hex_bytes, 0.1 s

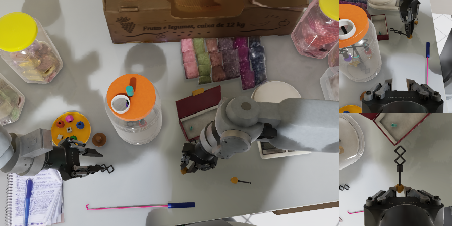R 42 910 155, -32 93 -17, 91 24 -34, 17. L -168 829 158, 56 82 8, 20 -3 -98, 30. Camera 980, 0 95 33, 100 0 0

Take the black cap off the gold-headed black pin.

7EC7CC7F68C67E67CFF9C81F7F87FE7E48049A8B3F
